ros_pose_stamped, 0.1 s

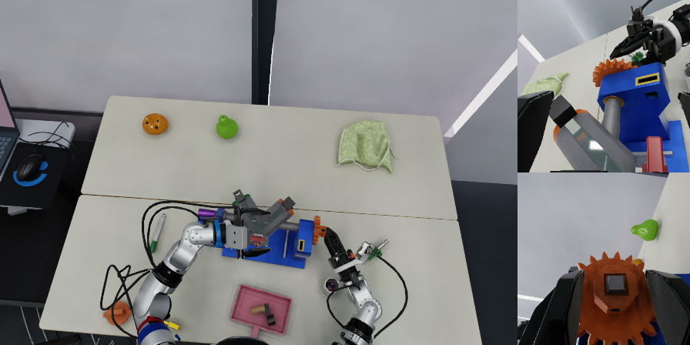R 380 -185 142, 88 46 13, 16 -3 -99, 41. L 340 -23 239, 19 -95 -24, -88 -6 -47, 81. Camera 39 -18 1109, 47 3 -88, 6 -100 0
right_pose: {position: {x: 0.3798, y: -0.1854, z: 0.1419}, orientation: {x: -0.580, y: 0.315, z: -0.422, w: 0.622}}
right_gripper: {position: 0.0414}
left_pose: {position: {x: 0.3398, y: -0.0232, z: 0.2386}, orientation: {x: 0.466, y: -0.637, z: 0.558, w: 0.258}}
left_gripper: {position: 0.0812}

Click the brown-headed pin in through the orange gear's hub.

right_pose: {position: {x: 0.3617, y: -0.2128, z: 0.1258}, orientation: {x: -0.717, y: 0.258, z: -0.357, w: 0.540}}
right_gripper: {position: 0.0428}
left_pose: {position: {x: 0.3398, y: -0.0232, z: 0.2386}, orientation: {x: 0.466, y: -0.637, z: 0.558, w: 0.257}}
left_gripper: {position: 0.0818}
